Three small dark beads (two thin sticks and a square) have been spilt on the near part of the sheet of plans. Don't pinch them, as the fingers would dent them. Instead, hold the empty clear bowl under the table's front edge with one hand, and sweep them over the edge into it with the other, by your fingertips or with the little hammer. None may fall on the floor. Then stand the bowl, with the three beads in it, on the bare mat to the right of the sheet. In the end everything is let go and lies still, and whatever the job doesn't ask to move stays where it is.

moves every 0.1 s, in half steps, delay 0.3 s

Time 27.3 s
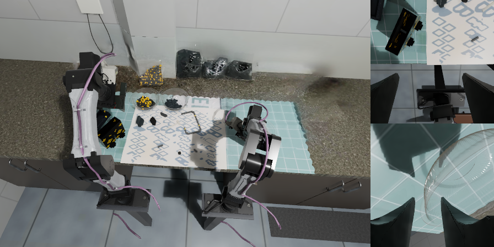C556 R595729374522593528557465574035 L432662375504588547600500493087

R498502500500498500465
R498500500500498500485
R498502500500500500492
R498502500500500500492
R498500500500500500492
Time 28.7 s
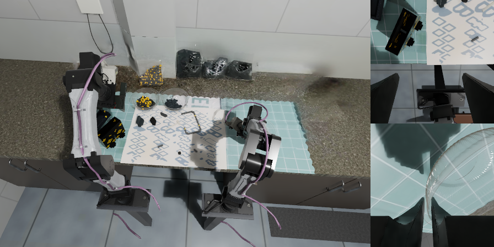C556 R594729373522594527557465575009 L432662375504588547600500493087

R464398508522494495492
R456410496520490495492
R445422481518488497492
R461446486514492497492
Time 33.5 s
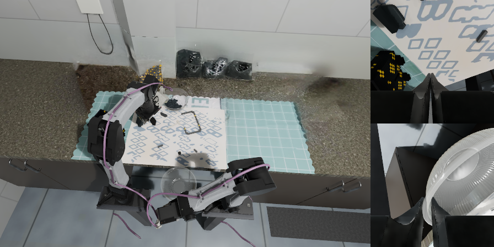C556 R506738303485594532457465583009 L458706386500598520574514434000

R502544506504492496492 L520564507491520512500
R494546508502492502492 L525566513493522512500
R497550512502494500492 L529572513491522512500
R506532534504494496492 L526568495489520513500
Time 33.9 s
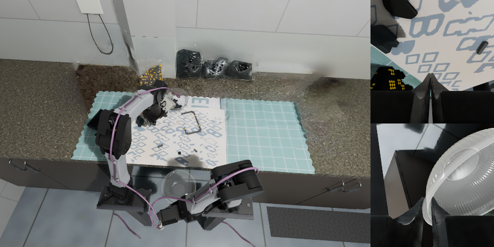C556 R507750303484594531454465582009 L463716389497599516566514426000

R503514550 L519552487492514508500
R497502554 L517538483496512506500
R494500536502494500492 L509528486496508506500
R492496530500492500492 L505524478496504506500
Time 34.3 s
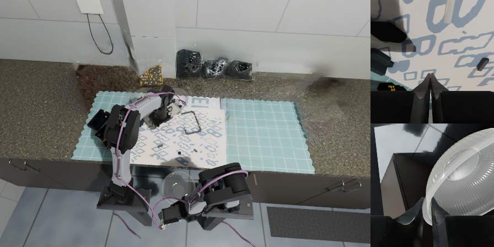C556 R508757306483593531453464581009 L467726390494599512558513419000

R489496527500494502492 L503520476
R487494529 L503516472
R485492523 L505508478
R485492521 L505500482
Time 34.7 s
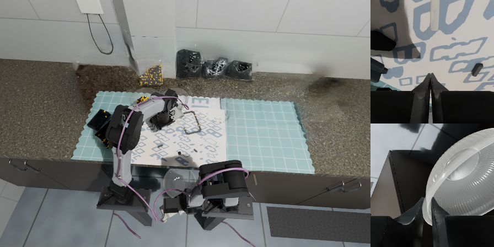C556 R509758313484593532452464580009 L469729388493599511554513417000

R485492519 L505496484
R485492521 L507492486
R485490521 L507488486506498498500
R483490515500498506492 L506484492508498498500
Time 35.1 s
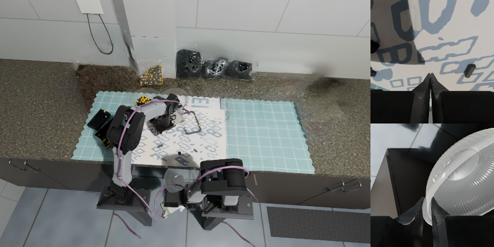C556 R509758316485594532451465580009 L470732384491599508553512416000

R482490509500498506492 L504484498508498498500
R480490505500498506492 L504484502506498498500
R480490505500498508492 L504486502506498498500
R480490503500500508492 L504486502506498498500
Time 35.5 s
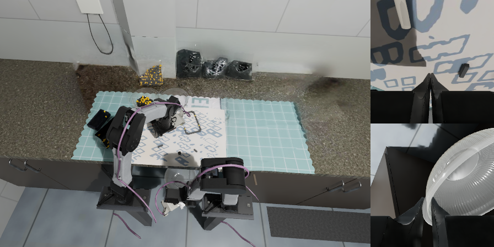C556 R510759319485594532451465580009 L470733381491599508553512416000

R480490503500500508492 L504486502506498498500
R482490503500500506492 L504488502
R484492503 L502492500
R486494503
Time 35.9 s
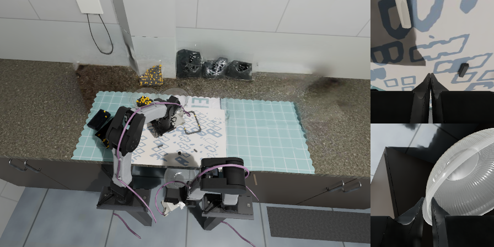C556 R509758319485594531450465579009 L470732381491599509553512416000

R488496501
R488496501
R490496501
R492496500
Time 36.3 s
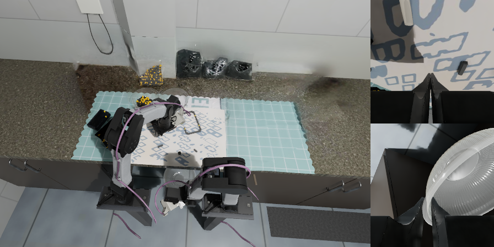C556 R509758319484594531450465579009 L471731381492599510554513417000

hold
hold
hold
hold
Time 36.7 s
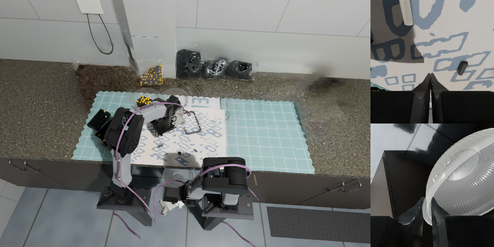C556 R507757319482593531451464579009 L471731381492599510554513417000

hold
hold
hold
L502510494
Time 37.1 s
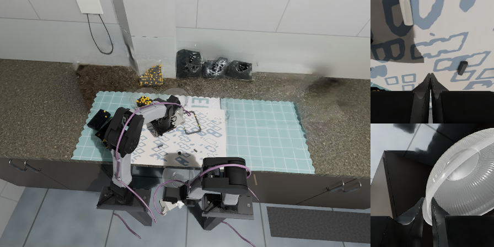C556 R507757319482593531451464579009 L471731381492599511554513417000

L503518486
L503520480
L501518482
L501514488
L501512490
L501512488
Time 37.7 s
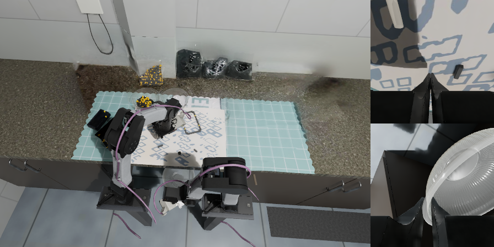C556 R507757319482593531451464579009 L471734379492599511553513416000

L503512488
L501510490
L500504494
L500502498
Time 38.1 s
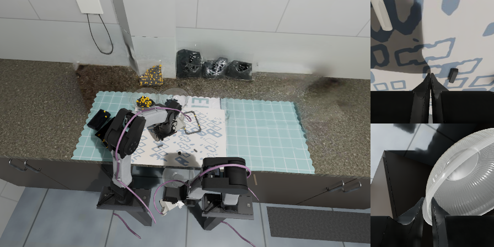C556 R507757319482593531451464579009 L472736377492599511553513416000

hold
hold
L506500492
L509500486
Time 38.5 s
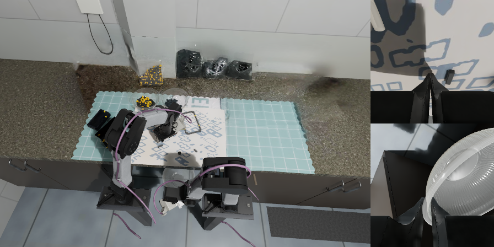C556 R507757319482593531451464579009 L472737376492599511553513416000

L515500477
L515500475
L519500471
L520502467
L524502461
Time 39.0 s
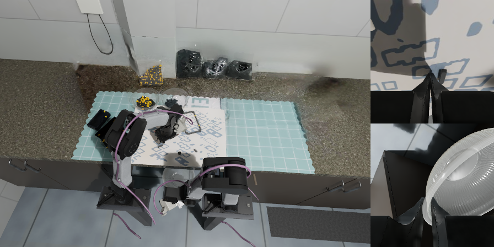C556 R507757319482593531451464579009 L474737374492599511553513416000

L528502455
L532500450
L535500446
L535502442
